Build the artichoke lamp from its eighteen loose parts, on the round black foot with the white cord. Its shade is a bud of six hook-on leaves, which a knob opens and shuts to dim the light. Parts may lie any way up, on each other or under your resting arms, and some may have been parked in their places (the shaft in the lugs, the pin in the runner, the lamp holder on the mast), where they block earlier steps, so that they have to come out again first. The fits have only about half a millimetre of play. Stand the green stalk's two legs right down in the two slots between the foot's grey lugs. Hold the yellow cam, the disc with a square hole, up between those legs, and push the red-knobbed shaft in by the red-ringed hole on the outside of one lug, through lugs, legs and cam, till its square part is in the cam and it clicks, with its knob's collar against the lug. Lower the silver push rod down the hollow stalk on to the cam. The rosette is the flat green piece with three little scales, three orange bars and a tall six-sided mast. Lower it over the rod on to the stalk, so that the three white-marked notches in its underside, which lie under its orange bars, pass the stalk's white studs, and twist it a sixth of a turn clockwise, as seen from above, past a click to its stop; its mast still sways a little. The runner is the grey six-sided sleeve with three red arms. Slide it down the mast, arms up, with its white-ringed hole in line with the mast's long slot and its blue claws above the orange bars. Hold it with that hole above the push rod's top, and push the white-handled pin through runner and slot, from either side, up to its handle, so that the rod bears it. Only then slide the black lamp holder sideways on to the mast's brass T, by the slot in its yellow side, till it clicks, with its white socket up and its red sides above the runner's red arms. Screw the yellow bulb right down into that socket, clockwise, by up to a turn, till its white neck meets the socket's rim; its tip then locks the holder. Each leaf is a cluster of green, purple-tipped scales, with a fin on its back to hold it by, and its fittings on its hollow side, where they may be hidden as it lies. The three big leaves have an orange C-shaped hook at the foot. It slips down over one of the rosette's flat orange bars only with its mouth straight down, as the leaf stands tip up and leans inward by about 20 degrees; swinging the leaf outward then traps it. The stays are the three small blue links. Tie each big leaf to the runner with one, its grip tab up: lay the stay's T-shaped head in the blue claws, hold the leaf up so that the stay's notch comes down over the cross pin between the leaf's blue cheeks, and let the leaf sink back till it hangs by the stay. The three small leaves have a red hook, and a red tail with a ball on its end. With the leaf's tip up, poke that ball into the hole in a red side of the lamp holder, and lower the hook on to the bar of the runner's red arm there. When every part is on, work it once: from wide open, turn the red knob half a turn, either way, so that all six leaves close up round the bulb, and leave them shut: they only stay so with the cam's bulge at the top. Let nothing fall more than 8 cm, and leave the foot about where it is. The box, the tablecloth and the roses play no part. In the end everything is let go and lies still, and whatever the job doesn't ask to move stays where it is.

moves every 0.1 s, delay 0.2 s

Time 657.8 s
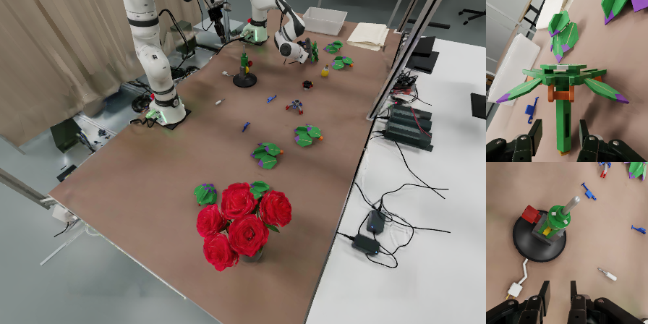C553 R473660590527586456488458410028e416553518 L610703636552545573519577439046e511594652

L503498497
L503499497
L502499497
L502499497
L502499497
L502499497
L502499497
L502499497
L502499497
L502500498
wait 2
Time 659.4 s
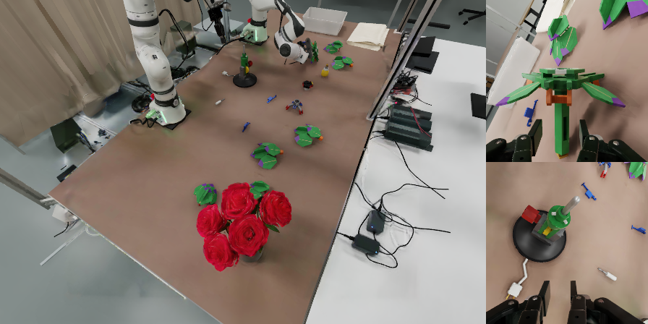C553 R473661590527586456488458410028e416553518 L611703635553544572520577439046e510595651

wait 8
L502503506
L505507513
L509511518
L510513521501500501500
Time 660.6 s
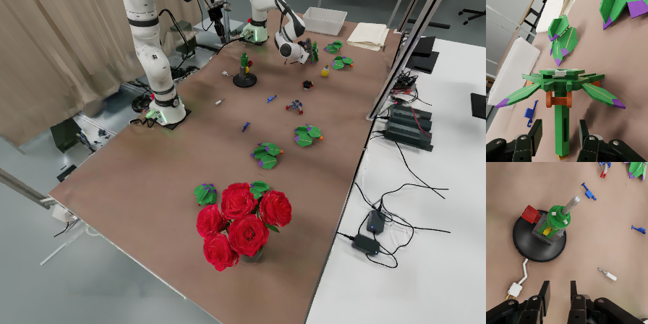C553 R473661590527586456488458410028e416553518 L611703636553544573520577439046e511595651

L509513518
L507512516
L505511513
L504510511
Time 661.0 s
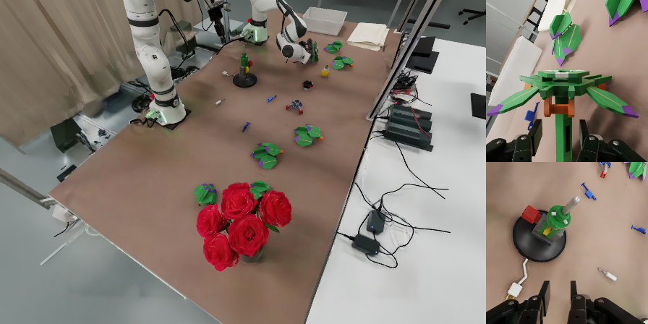C553 R473661590527586456488458410028e416553518 L615706641552542574521578441046e512596650

L502508509
L502508508
L503508509
L504509510
